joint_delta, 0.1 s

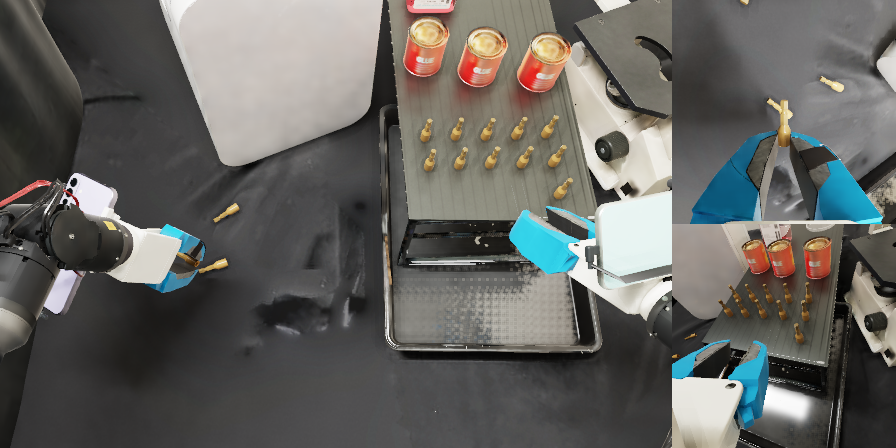R joints -38 63 -52 54 64 74, 340 -270 227, 75 30 -59, 20 -95 -23, 26. L joints -4 82 -64 -12 59 71, 329 168 95, 28 -22 -93, 83 -42 35, 11. Camera 47 -20 886, 40 -1 -92, 1 -100 2

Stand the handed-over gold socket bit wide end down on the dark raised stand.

R520475526510526520501 L448440532479475519490
